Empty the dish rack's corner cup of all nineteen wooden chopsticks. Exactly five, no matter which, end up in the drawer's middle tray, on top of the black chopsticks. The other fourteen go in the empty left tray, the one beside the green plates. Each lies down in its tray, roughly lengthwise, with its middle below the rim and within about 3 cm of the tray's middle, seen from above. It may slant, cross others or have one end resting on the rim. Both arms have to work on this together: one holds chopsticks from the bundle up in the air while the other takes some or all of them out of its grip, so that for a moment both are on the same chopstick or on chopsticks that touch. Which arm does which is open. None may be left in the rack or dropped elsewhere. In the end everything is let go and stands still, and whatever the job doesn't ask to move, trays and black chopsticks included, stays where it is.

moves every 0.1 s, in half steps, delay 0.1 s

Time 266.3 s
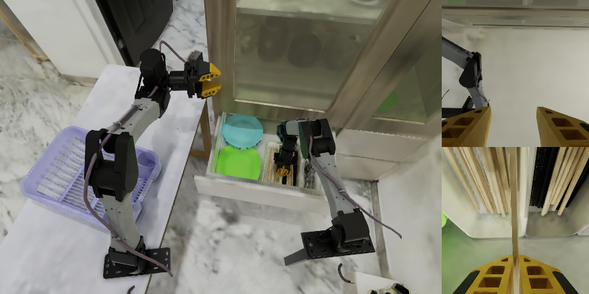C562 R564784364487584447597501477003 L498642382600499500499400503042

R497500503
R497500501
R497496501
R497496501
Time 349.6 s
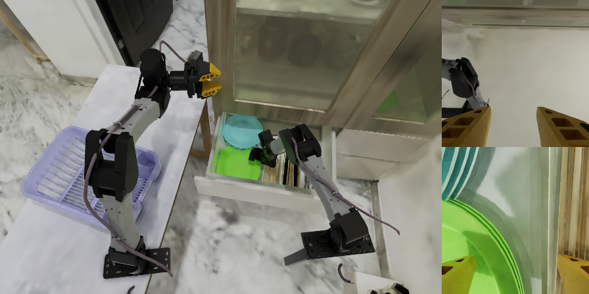C562 R544804393482596521594523475076 L498642382600499500499400503042

R510496513
R508496514
R504494512
R501494513
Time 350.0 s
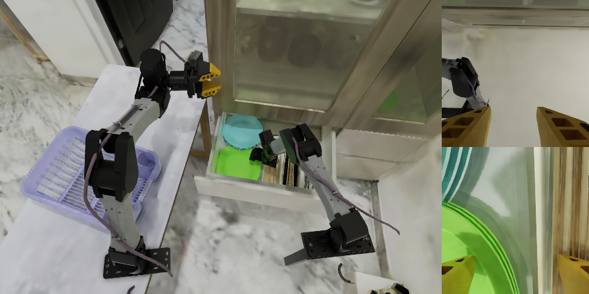C562 R545804393483596521594522474076 L498642382600499500499400503042

R499494513
R499494513
R499494513
R499494513
R499494513
R500494511
R500494511
R500494511
R500496511
R500494511
R500496511
R498496510
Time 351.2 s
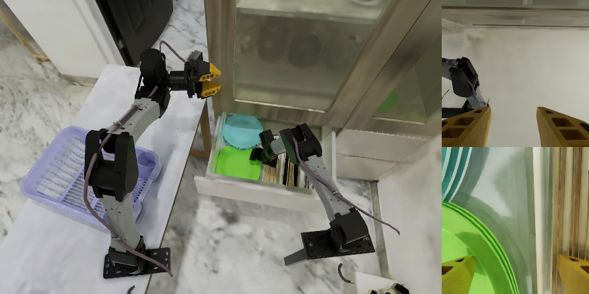C562 R545804393483596521594522474076 L498642382600499500499400503042

R500496511
R498496510
R498496510
R499496508
R499496508
R499496508
R499496508
R499496508
R499496508
R499496508
R497496507
R498498506
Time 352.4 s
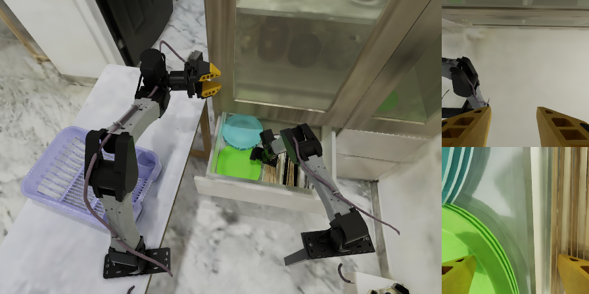C562 R545803394483596522594522474076 L498642382600499500499400503042

R497498503
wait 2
R482498495499496504500
R471498491498494506500
R471498491498494506500
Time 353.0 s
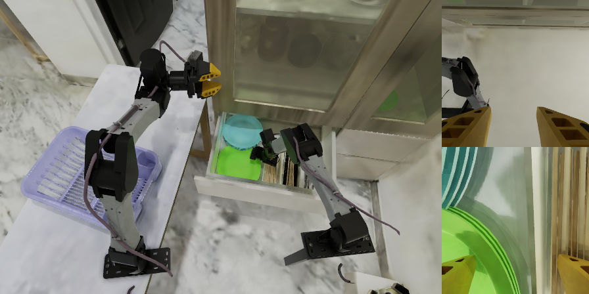C562 R545803395483596523594523474076 L498642382600499500499400503042

R467498485497492507500
R463500484497492507500
R460500482497490507500
R460500482497490507500
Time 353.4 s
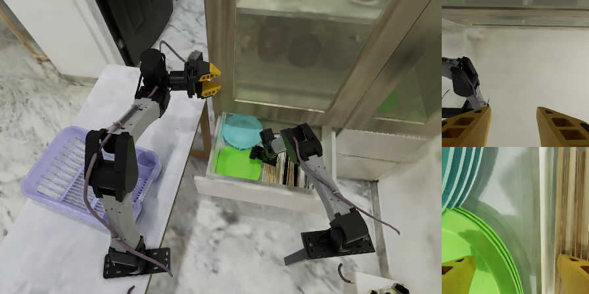C562 R544803394481596522594524475076 L498642382600499500499400503042

R460500480497490507500
R462500481497490507500
R468500483496492505508
R472500485496494505508
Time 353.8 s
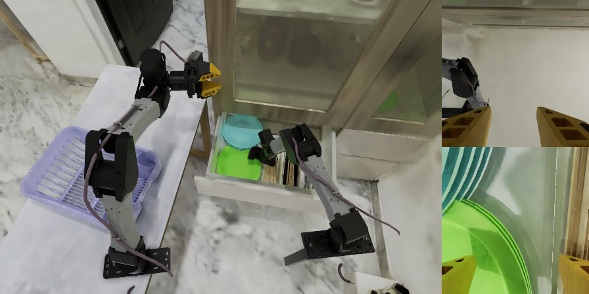C562 R542803394479595521594526477080 L498642382600499500499400503042

R476500489499494504500
R484502487497496503500
R484502487
R484502487
R484502487
R485502488
R484502487
R485502488
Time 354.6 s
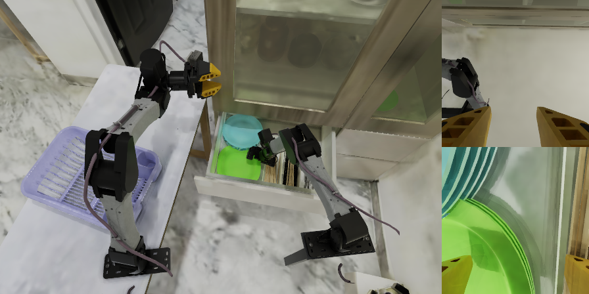C562 R541803394478595521594527477083 L498642382600499500499400503042

R485502488
R487502489
R487502489
R487502489
R487502489
R487502489
R487502490
R488502491
R491500495
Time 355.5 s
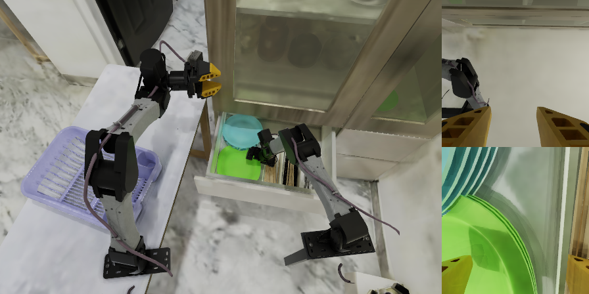C562 R540803393478595520594527478083 L498642382600499500499400503042

R495500496
R495500496
R495500496
R495500496
R495500496
R495500496
R497500497
hold
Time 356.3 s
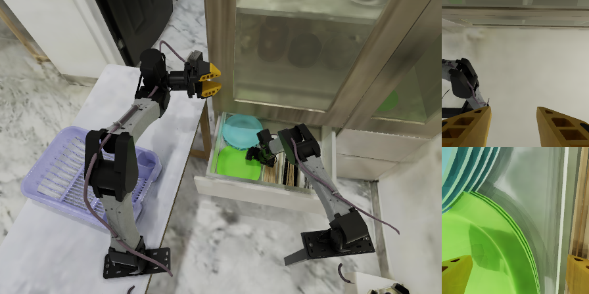C562 R540803393477595520594527478083 L498642382600499500499400503042

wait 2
R500504500
R500508500
R499510502
R499512502
R503514499
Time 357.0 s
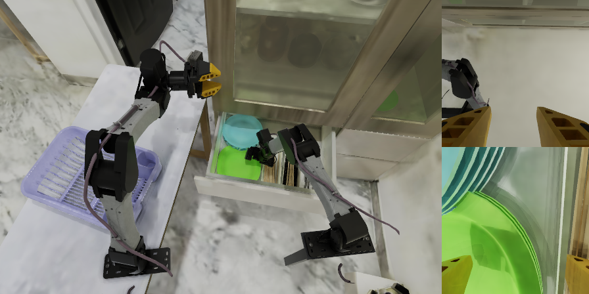C562 R539802394476595520594528478083 L498642382600499500499400503042

R505514493
R505514493
R505514493
R505514493
R505514493
R505514493
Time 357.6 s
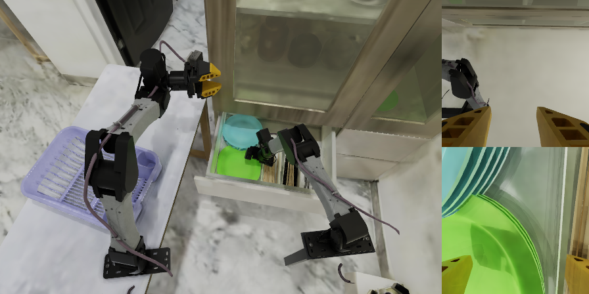C562 R539803394476595520594528478083 L498642382600499500499400503042

R505512493
R504508495
hold
R503502499
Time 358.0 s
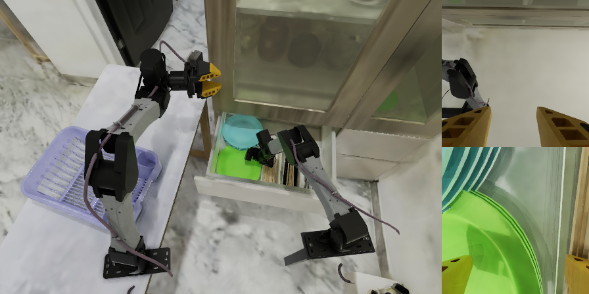C562 R539804393477595520594527478084 L498642382600499500499400503042

R503502499
R503502499
R503502499
R504502500
R503502499
R503502499
R503502499
R503502499
R503502499
R503502499
R503502499
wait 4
R508502501501502498500
R515502506
R516502504
R519502507501504496500
R521502506502504494500
R525502508502506494500
R525502508502506494500
R526504506500506494500
R524502505500506494500
R522502504500504496500
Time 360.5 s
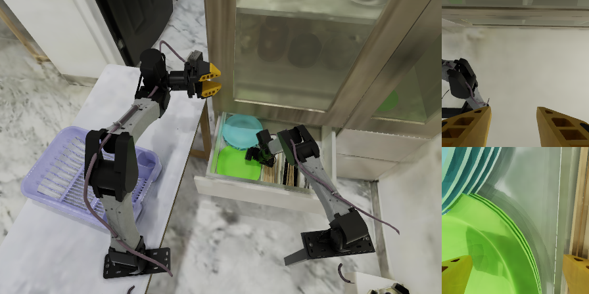C562 R539804393478595521594527478084 L498642382600499500499400503042

R518502503
R516502502
R516502502
R516502504
R516502502
R516502504
R516502502
R516502504
R516502502
R516502502
R516502504
R516502502
R516502504
R516502502
R516502504
R516502504
R516502504
R516502504
R516502504
R516502504
R514502503
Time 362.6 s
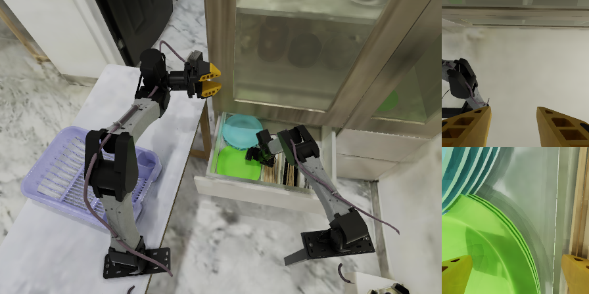C562 R540804393478595521594526478084 L498642382600499500499400503042

R512502502
R508502501
R506502500
hold
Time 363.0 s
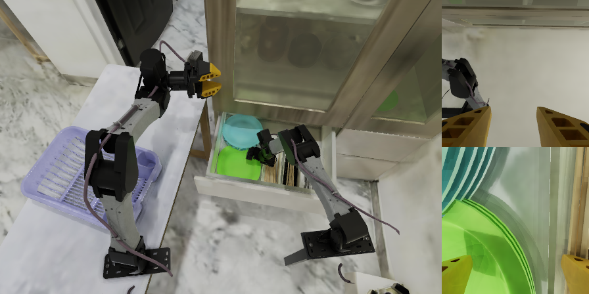C562 R541804394479596521594525477084 L498642382600499500499400503042

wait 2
R506500500
R510500502501502498500
R510500502
R510502502
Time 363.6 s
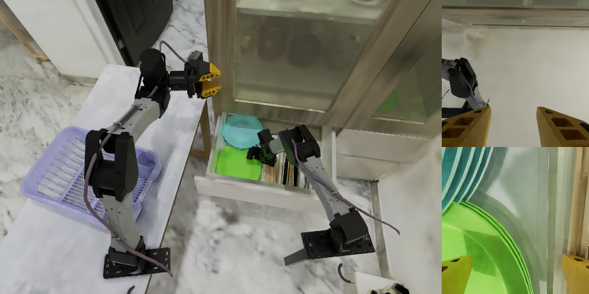C562 R542804394480596521594525477084 L498642382600499500499400503042

R506500500
R504500500
hold
hold
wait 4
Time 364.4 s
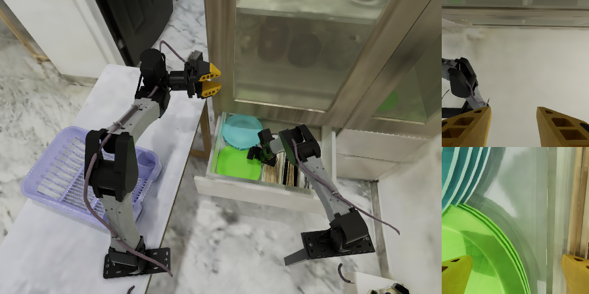C562 R542804394481596522594524476084 L498642382600499500499400503042

R501500498501500498494
R501500498501500498494
R501500498
R497500497
R499500497
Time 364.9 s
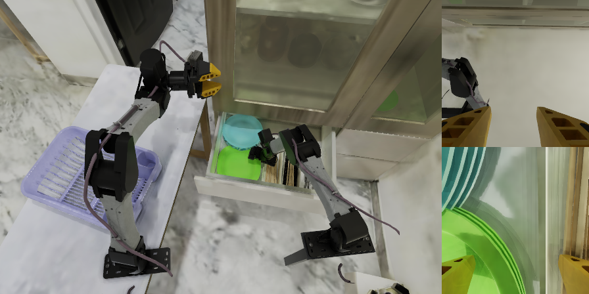C562 R544804395482596522594523476078 L498642382600499500499400503042

R503500499500500500500
R503500499
R503500499
hold
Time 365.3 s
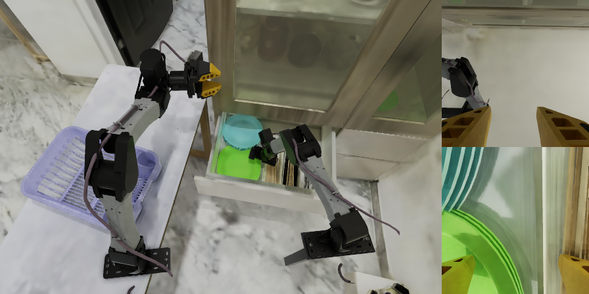C562 R544804395482596522594523475078 L498642382600499500499400503042

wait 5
R493472517504500501500
R486444535509500504500
R486430537509500504500
R482414540511500504500
R477404543513498505500
R473398541513496505500
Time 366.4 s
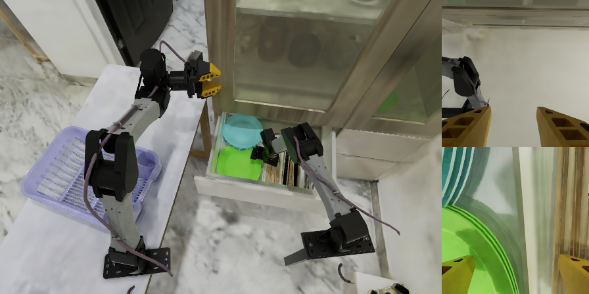C562 R546800394484596521594521474078 L498642382600499500499400503042

R474402535513496505500
R475412525510496506500
R496430500503496497500
R514444480498494489500
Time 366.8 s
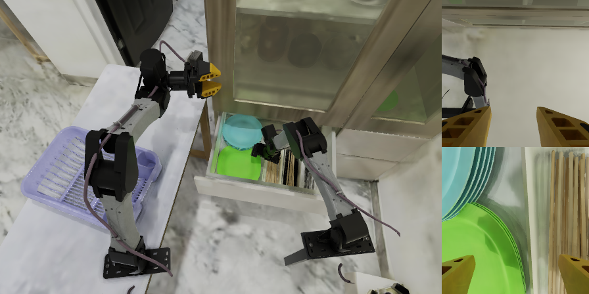C562 R547793392485596521594521474078 L498642382600499500499400503042

R525452473496492483500
R517454489499492487500
R511454500502492488507
R507452505504492491507
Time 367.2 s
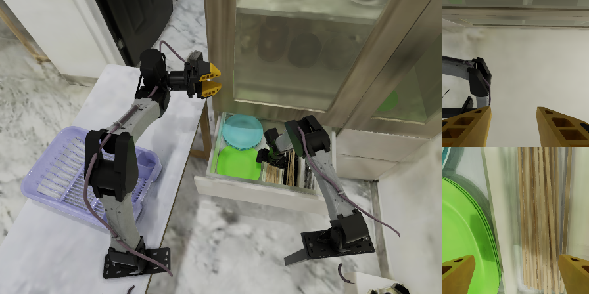C562 R554793383494599514596510475081 L498642382600499500499400503042

R505452504504494491500
R503454510503494493500
R499456513504494495500
R495456518506494496500
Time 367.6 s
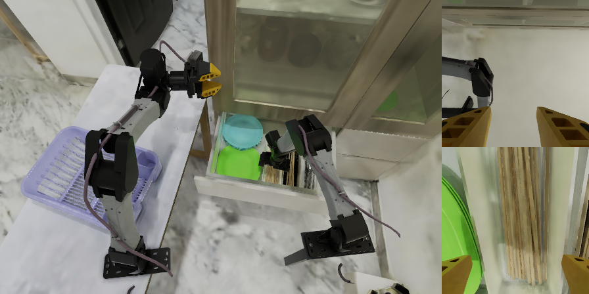C562 R558792379500599511597503476084 L498642382600499500499400503042

R493456519505496498500
R490456520505496498500
R490456520505496498500
R490458520505496498500
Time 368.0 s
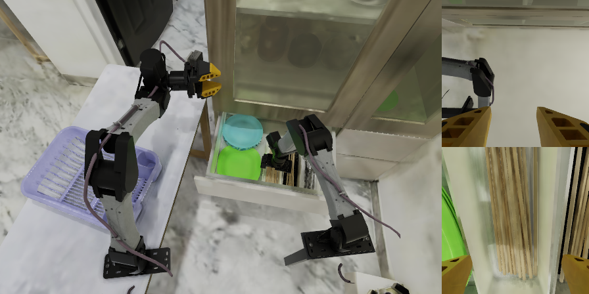C562 R560792376504600509597499477084 L498642382600499500499400503042

R488458525506496500500
R485460528507496503500
R481458531509496504500
R479458533509496504500
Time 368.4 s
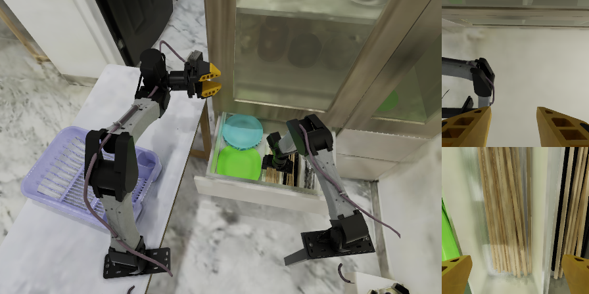C562 R561792375505600507597497477084 L498642382600499500499400503042

R476458534509496504500
R475458536509496505500
R475458536509498505500
R475458536509498505500
R475458536509498505500
R475458536510498506500
R475458537510498506500
R477464532509498505500
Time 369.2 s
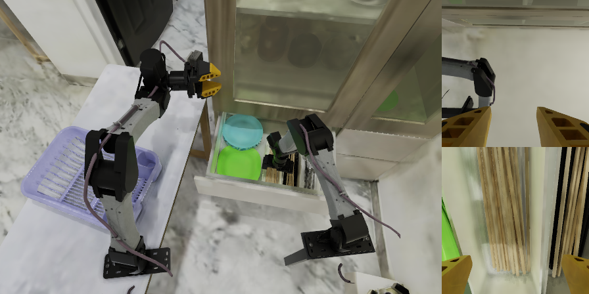C562 R561790377505599509597497477084 L498642382600499500499400503042

R481474522507498505500
R480478518505498504500
R480478518505498504500
R480478518505498504500
R480478518505498504500
R480478518505498504500
R484478519505498504500
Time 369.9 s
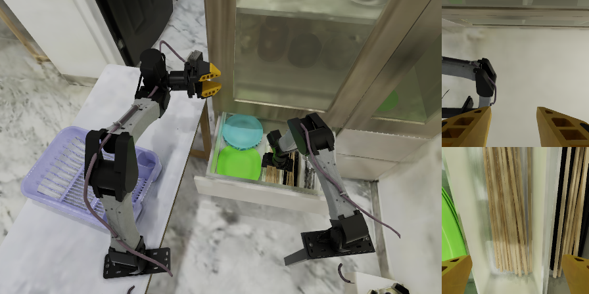C562 R561789378505599509597497477084 L498642382600499500499400503042

R485484516505498504500
R488490508
R490498503
R491498501
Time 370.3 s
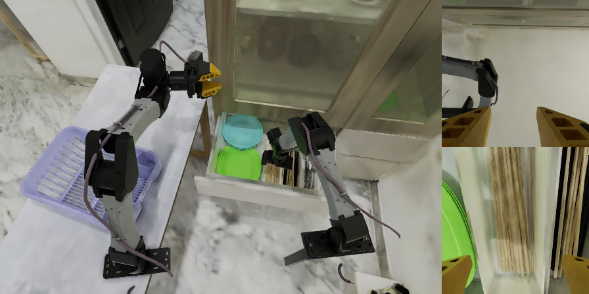C562 R560787379504599511597498477084 L498642382600499500499400503042

R490498503
R491498501
R516500513494498489492
R541500520486496475492
R560504538488494465487
R577516545488494459490
R586550522485494462491
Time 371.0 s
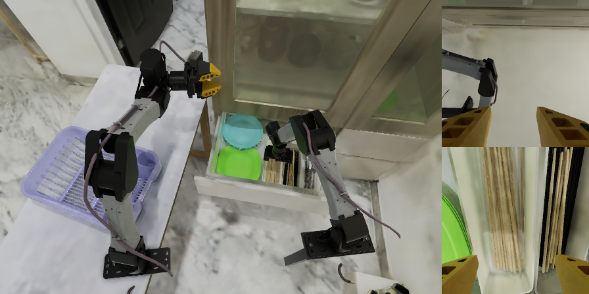C562 R565783386517598504597484480068 L498642382600499500499400503042

R579570507487496467495
R557564496490496477500
R540560490493496484500
R528556494495496492500
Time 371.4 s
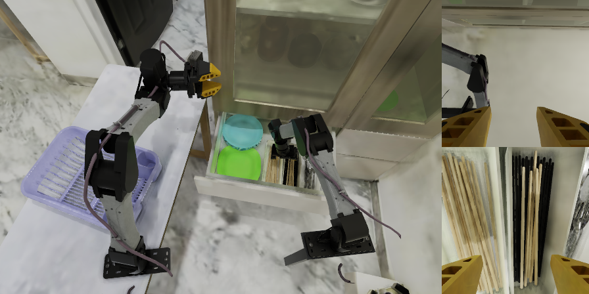C562 R574789388529596499594472482063 L498642382600499500499400503042

R524558492496498494500
R522554487495498496500
R520550482493498495500
R518548481493498495500
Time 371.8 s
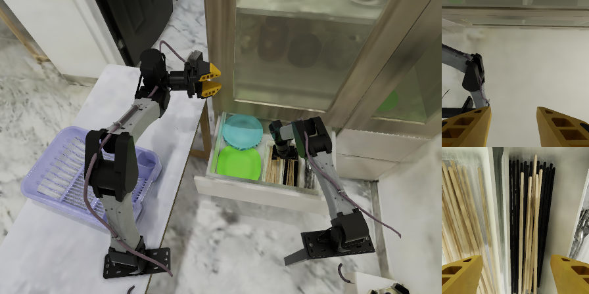C562 R575793389529596500594471483063 L498642382600499500499400503042

R517546485495498496500
R518546481495500496500
R521548480495500496500
R521548480495500496500
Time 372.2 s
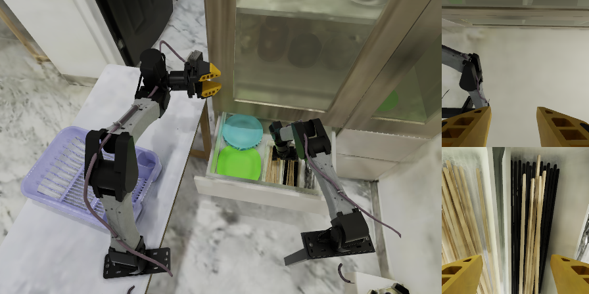C562 R576796389529596500594471483063 L498642382600499500499400503042

R519542479495500496500
R515536482495500496500
R513532484
R513530484
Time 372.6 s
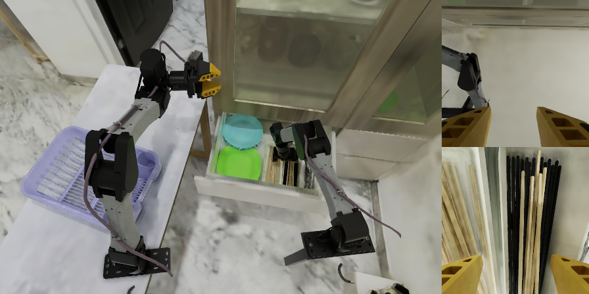C562 R576797389529596500594471483063 L498642382600499500499400503042

R512530479495498496500
R512530479495498496500
R512532479495500496500
R512532479495500496500
R512530479495500496500
R512532479495500496500
R512530479495500496500
R512532479495500496500
R512532479495500496500
R512530479495500496500
R512530479495500496500
R512532479495500496500
R512532479495500496500
R512532479495500496500
R512532479495500496500
R512532479495500496500
R510526480
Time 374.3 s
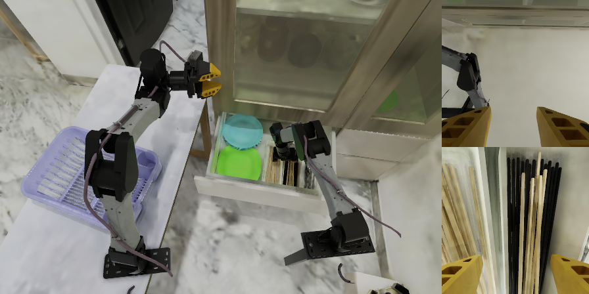C562 R577799388531595499594470483063 L498642382600499500499400503042

R508514490
R503502503
R502498507
R502498507
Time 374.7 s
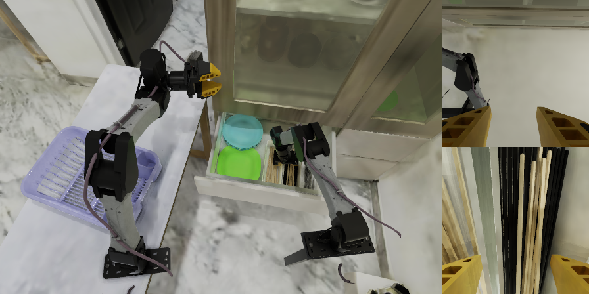C562 R578801386531595497594469484063 L498642382600499500499400503042

R502500505
R500500504
R500504504
R500510504
R501514503
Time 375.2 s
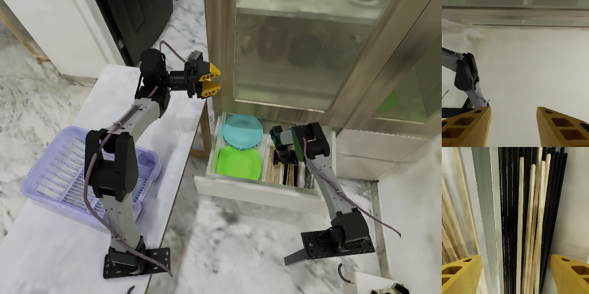C562 R578801387531595498594469483063 L498642382600499500499400503042

R501516498
R501514498
R502512501
R502508501
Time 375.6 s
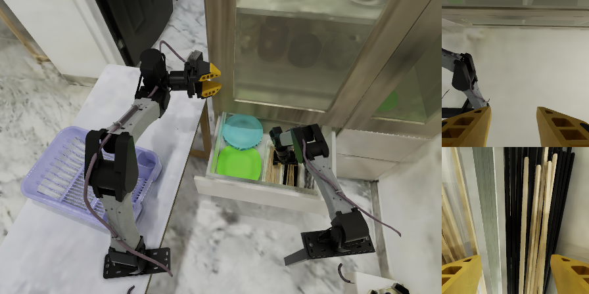C562 R578803387531595498594469483063 L498642382600499500499400503042

R502504501
hold
hold
hold
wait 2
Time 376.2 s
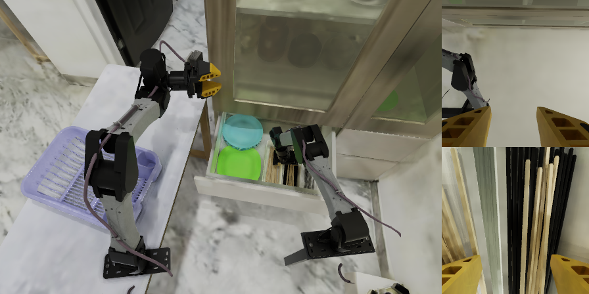C562 R578804387531595498594469483063 L498642382600499500499400503042

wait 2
R493502497499498502500
R486502497
R487502495
R481502495499496504500
R476504495499496504500
R477504493499496504500
R474502494499494504500
R472502494499494504500
R473504492499494504500
R475504492499496504500
R479504492497496503500
R481504493
R481504495
R481504495
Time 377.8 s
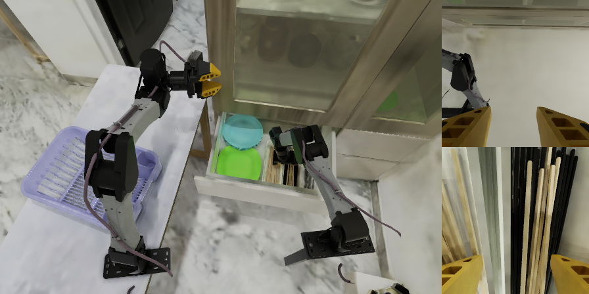C562 R578804387531595498594469484063 L498642382600499500499400503042

R481504495
R481504495
R481504495
R481504495
R481504495
R481504495
R481502495
R481504495
R481504493
R481502493
R481504493
R481504493
R481504493
R481504493
R481502493
R481502493
R481504493
R481504493
R481504493
R481504493
R481502493
R481502493
R483504493
R485502494
R485502494
R481502495
R477502493498496506500
R474502494500496506500
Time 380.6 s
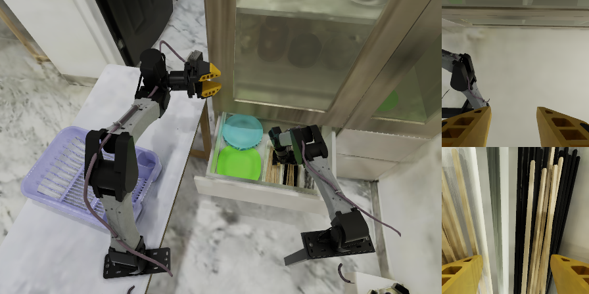C562 R577804387532595498594469485063 L498642382600499500499400503042

R472502494500496506500
R475502492498496506500
R478502491
R481502493
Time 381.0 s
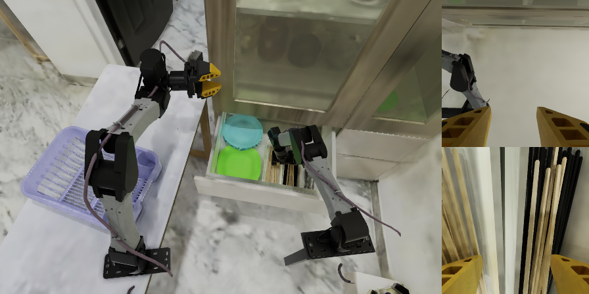C562 R576804387532595499594468486063 L498642382600499500499400503042

R485502494
R487502495498500506500
R490502494
R487502495
R488502493
R488502493
R487502495
R488502493
R487502495
R487502495
R487502495
R487502495
R489502496
R489502496
R490502494
R490502494
R490502494
R490502494
R490502494
R490502494
R490502494
R490502494
R485502494499498504500
R478500496
R476500495499496504500
R472500495500494504500
R476500495500496504500
R481500493
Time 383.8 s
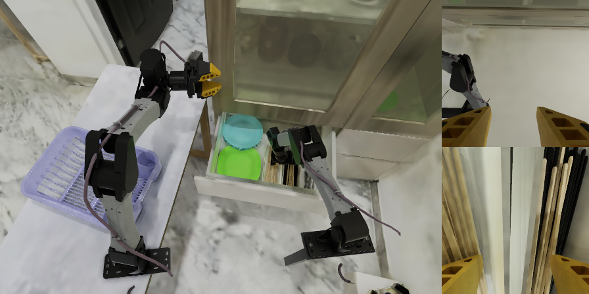C562 R575804387531595499594469487063 L498642382600499500499400503042

R488500493
R490500494
R491500495
R494500493
R493500495
R494500493
R493500495
R493500495
R493500495
R493500495
R493500495
R493500495
R491500495499500504492
R488500493499498504492
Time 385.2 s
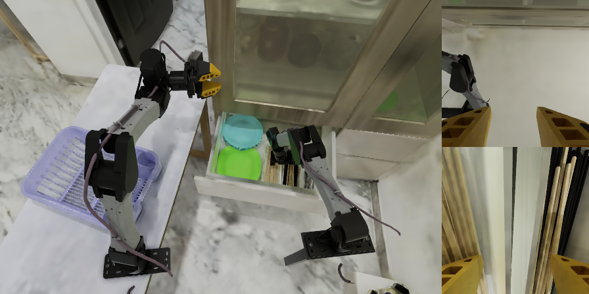C562 R574804387530595499594470487059 L498642382600499500499400503042

R487500495
R488498493
R489498496
R489498496499496497500
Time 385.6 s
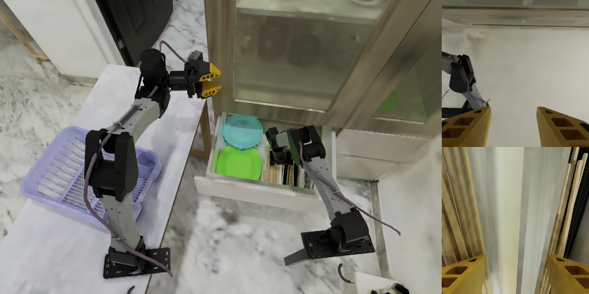C562 R572804387529596499595472488055 L498642382600499500499400503042

R495498496
hold
R503498499
R504498500501500498500
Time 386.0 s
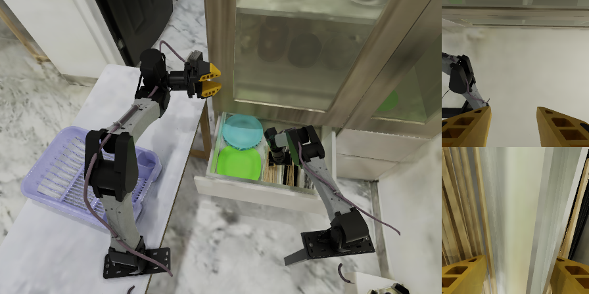C562 R571804387528596499595472489055 L498642382600499500499400503042

R505498498
R505498498
R505498498
R505498498
R505498498
R505498498
R505498498
R506498496
R505498498
R505498498
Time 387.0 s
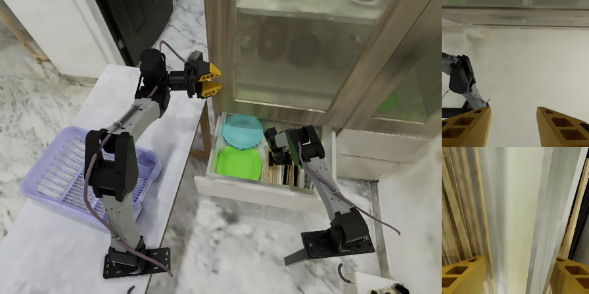C562 R571804387528596499595472489055 L498642382600499500499400503042

R505496498
R495466530508500501500
R487436561516500504500
R487420568516500502500
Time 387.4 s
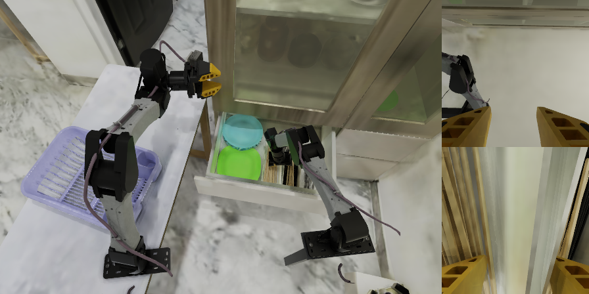C562 R571804386528596499595472489055 L498642382600499500499400503042

R486406576518500503500
R492408559517500500500
R497418535511500500500
R502432516507500498500
